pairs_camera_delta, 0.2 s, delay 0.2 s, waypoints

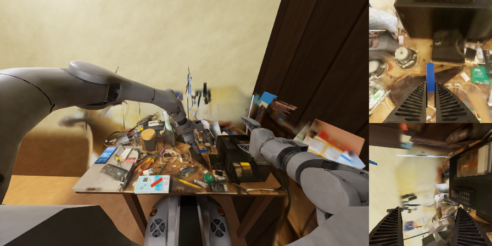R 263 40 521, -3 -22 98, 0 98 22, 119. L 85 178 728, 40 77 49, 9 50 -86, 16. Base. Camera 592, 0 -86 -50

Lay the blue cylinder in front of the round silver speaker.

R: position x=+0 y=+0 z=+0 grip=-1 | L: position x=+26 y=-10 z=+24 rotation rx=-0.2 ry=+4.2 rz=+2.5 grip=-7 | base forward=+0 left=+0 turn_left=+0.0
